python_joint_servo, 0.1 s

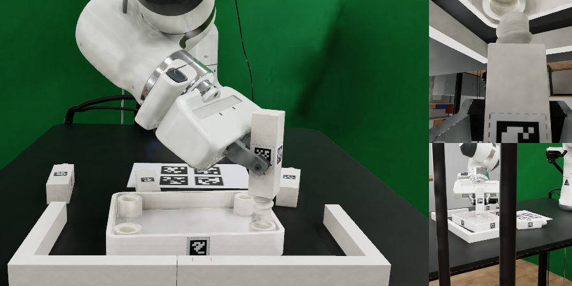R joints -37 33 31 -123 84 141 -105, 580 34 112, 41 73 -54, -87 49 0, 31. Camera 1151 -107 276, -96 14 -24, 13 99 3
arm.servo_j([-0.643, 0.580, 0.542, -2.153, 1.463, 2.469, -1.838])
arm.gripper.move(0.031)

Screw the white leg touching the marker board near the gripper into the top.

arm.servo_j([-0.633, 0.594, 0.537, -2.132, 1.457, 2.477, -1.824])
arm.gripper.move(0.024)
